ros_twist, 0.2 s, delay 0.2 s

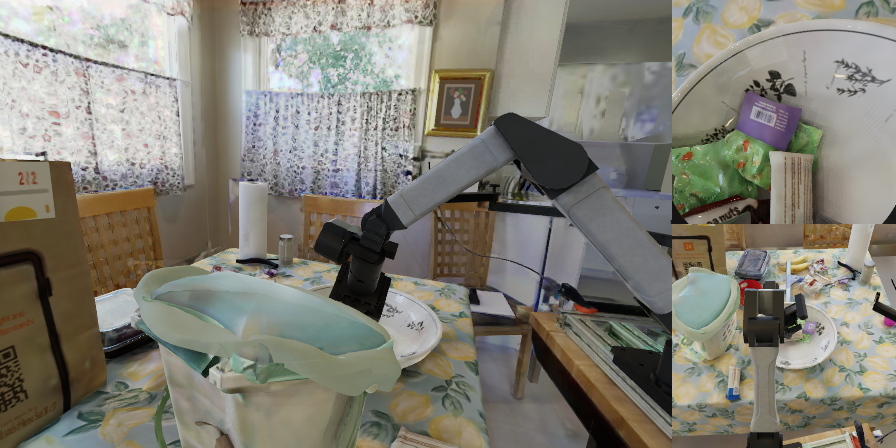R 473 -159 60, 11 -59 -80, -98 8 -20, 56. Camera 423 456 405, 14 -97 -22, -99 -16 5

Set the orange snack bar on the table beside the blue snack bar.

twist: {linear: {x: -0.003, y: 0.001, z: 0.001}, angular: {x: -0.01, y: 0.02, z: 0.02}}
gripper: {position: 0.055}
